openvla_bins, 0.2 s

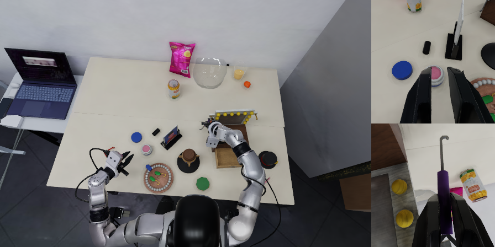R 105 0 942, -24 -23 94, -96 -9 -26, 12. L -237 132 842, 52 -50 69, 81 53 -23, 16. Camera 1001, 1 -40 -92

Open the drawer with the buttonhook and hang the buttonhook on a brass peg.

128 128 128 128 127 128 84 128 128 128 128 128 128 54
